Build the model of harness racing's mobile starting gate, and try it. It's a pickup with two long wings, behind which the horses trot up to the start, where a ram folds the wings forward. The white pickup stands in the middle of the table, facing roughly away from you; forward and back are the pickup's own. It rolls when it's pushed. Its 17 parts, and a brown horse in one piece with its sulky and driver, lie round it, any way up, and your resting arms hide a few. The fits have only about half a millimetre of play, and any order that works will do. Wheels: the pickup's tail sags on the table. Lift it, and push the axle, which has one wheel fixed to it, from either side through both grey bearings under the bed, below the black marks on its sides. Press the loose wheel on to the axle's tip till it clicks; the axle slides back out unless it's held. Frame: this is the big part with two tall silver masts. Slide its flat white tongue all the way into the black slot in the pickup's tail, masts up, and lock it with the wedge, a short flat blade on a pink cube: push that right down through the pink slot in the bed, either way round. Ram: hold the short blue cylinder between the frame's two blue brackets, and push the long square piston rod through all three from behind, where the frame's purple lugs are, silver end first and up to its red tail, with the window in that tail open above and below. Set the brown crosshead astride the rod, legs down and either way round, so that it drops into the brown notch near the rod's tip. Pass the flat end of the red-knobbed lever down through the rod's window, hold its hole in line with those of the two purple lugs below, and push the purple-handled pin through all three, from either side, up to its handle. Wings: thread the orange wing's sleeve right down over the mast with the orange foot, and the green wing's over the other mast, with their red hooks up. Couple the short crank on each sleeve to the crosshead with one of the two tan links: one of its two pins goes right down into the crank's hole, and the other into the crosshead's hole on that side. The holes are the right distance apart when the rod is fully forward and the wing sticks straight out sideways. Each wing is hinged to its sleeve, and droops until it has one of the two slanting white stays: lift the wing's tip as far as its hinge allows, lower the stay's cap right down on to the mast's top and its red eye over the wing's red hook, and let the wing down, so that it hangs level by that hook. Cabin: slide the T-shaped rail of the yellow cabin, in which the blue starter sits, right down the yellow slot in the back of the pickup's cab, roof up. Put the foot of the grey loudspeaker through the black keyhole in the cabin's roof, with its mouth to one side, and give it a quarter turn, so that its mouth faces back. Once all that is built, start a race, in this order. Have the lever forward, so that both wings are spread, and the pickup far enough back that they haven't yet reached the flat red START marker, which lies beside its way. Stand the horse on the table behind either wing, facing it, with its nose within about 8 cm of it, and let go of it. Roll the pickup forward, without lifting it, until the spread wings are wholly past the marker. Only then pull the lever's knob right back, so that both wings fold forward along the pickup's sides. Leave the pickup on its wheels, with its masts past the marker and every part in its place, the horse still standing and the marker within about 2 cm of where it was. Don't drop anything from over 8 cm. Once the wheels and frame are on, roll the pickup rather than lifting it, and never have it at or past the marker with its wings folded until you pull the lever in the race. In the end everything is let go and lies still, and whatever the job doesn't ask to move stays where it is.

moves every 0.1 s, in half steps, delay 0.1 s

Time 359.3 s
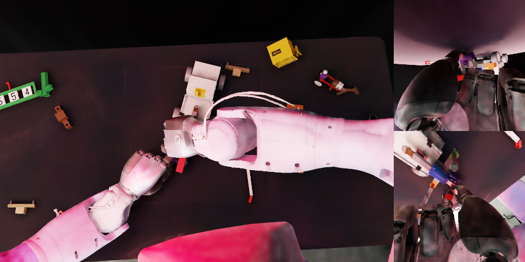C578 R493707288500598519597505476016e586626267 L484733280545576546512444582013e403657208

R503502508
R503502508506500499500
R501502508
R501502506
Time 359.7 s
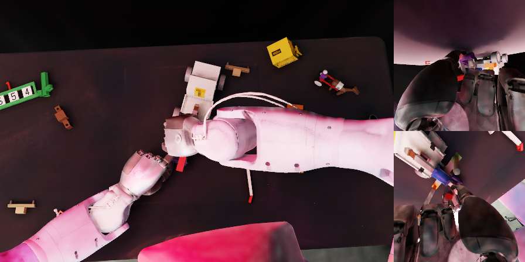C578 R493707289501598522597505477016e586626267 L484733279545576546512444582013e403657208

R503504508504500499500
R501502506
R501502504
hold
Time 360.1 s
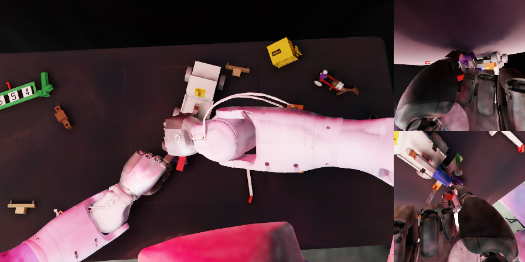C578 R493707290501597523597504477016e586626267 L484733280545576546512444582013e403657208

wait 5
R501502506
R503502508504500499500
R500500500500500500500
R500500500
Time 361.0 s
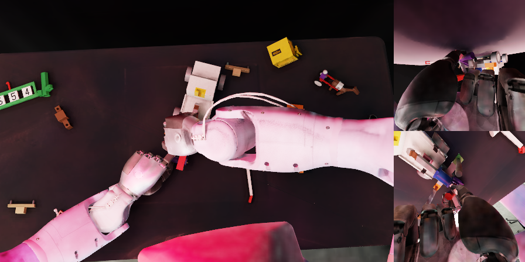C578 R493707290501597524597504477016e585626267 L484733280545576546512444582013e403657208

R502500500
R502498500
hold
R501498496 L499500496
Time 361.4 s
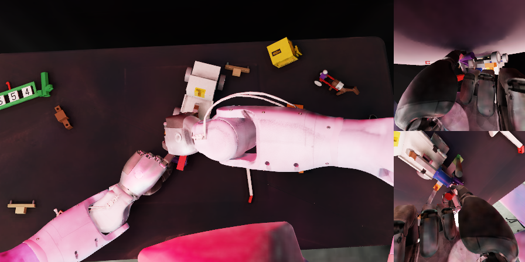C578 R493707290501597523597504477016e586626267 L484733279545576546512444582013e403657208

R499498494 L499500494
R499500496 L497500496
R499500496 L497500496
R499500494 L497500494
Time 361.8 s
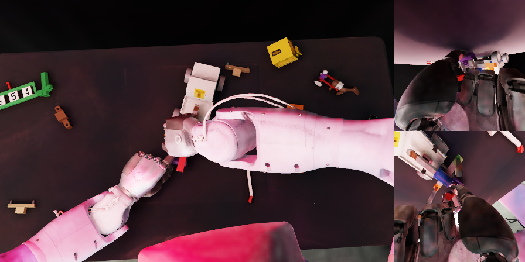C578 R493707289501597523597504477016e586626267 L484733278546576546513444582013e402657208

R499500494 L497500494
R499500494 L497500494
R499500494 L497500494
hold
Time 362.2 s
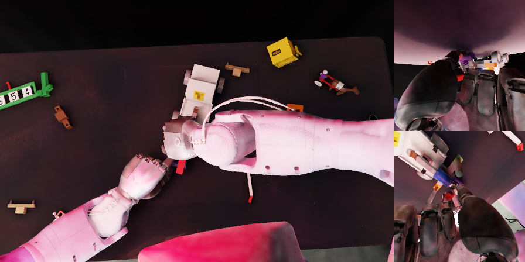C578 R493707288501597523597504477016e586626267 L484733277545576546513444582013e402656207

R498498498 L498500498
R499498496 L497500496
R499500494 L497500496
hold
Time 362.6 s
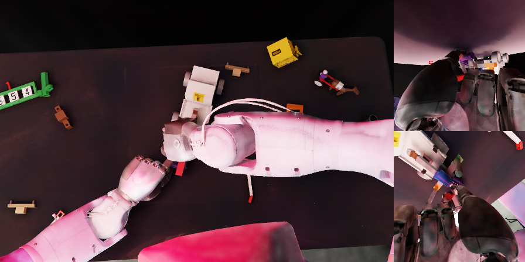C578 R493707287501597523597504477016e586626267 L484733276546576546513444582013e401656206

Le499506490
Le501506490
hold
hold
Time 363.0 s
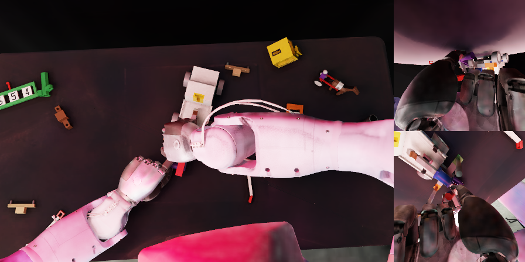C578 R493707287501597524597504477016e586626267 L484733276546576546513444582013e401657205

hold
hold
hold
R500500500502500500515 L500500500500500500515
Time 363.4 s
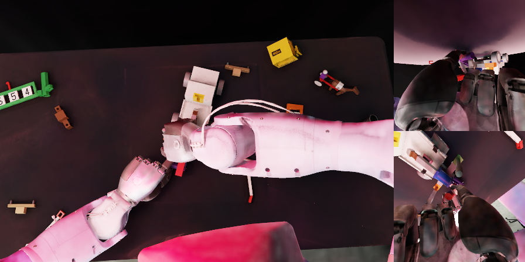C578 R493707287501597524597504477016e586626267 L483733276546576546512444582013e401657205

R500500500502500500515 L500500500500500500515
R500500500500500498507 L500500500500500500512
hold
hold
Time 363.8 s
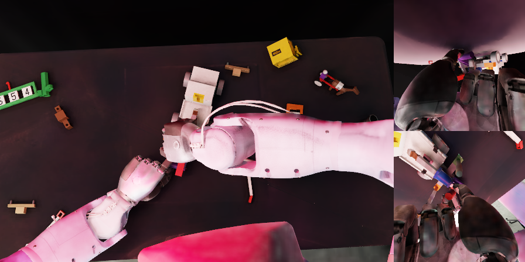C578 R493707287502597524597504477027e586626267 L483732276545576546512443582023e401657205

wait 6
R500498498
R501498496
R501498496
R500498498500500500486 L500502498500502500475
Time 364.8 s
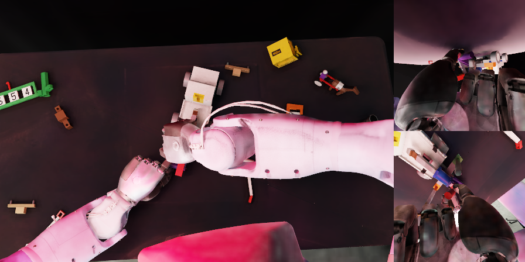C578 R493707286502597524597504477027e586626267 L483732276545576546512443582023e401657205

R500498500500500500486 L500502498500502500475
R500500500500500502494 L502500500500500500489
L500500500500500500489
L500500500500500500489
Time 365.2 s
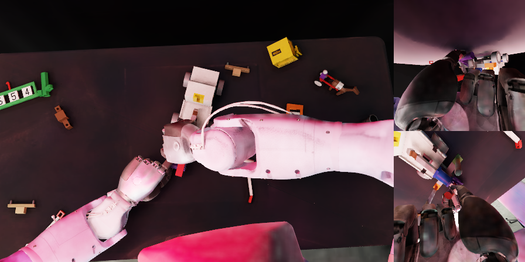C578 R493707286502597524597504477016e586626267 L483733276546576546513444582013e401657205

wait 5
R500500502
R499502504
R501502506
R501502508
R501502506
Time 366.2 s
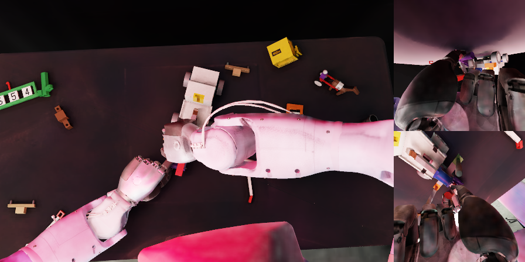C578 R493707286501597524597505477016e586626267 L483733276546576546513444582013e401657205

R501502508
R503504508
R503504506
R501502506
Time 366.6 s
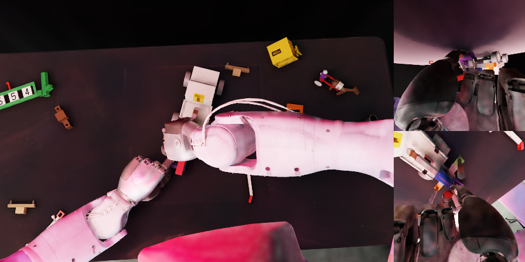C578 R493707287501597524597505477016e586626267 L483733276545576546513444582013e401657205

R501502508
R503504506
R503504506
R501502504
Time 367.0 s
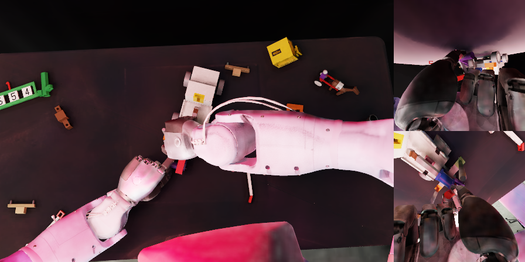C578 R493708288501597524597505477016e586626267 L483733276545576546513443582013e401657205

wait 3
R501502504
R501502506
R501502504
hold
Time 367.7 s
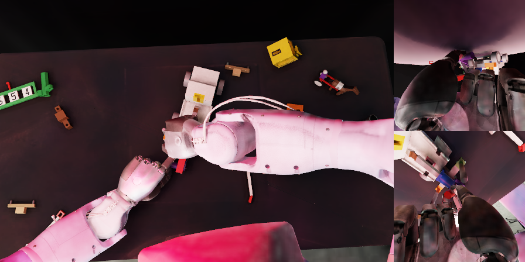C578 R493708289501597524597505477016e586626267 L483733276545576546513443582013e401657205

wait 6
R502502502500500498515 L500500500500500500515
R502502502500500498515 L500500500500500500515
R500500500500500500508 L500500500500500500511
hold
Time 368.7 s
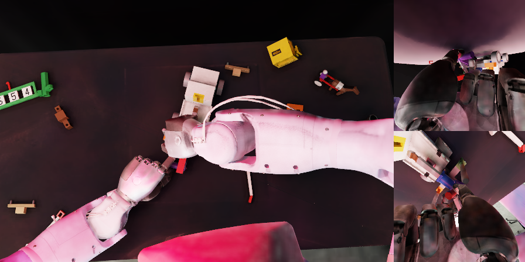C578 R493708289502597524597504477027e586626267 L483732276546576546513443581022e401657205

hold
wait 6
R497474473 L474472497498498502500
R493448445 L450440493497496504500
R495428463 L432436511493486509513
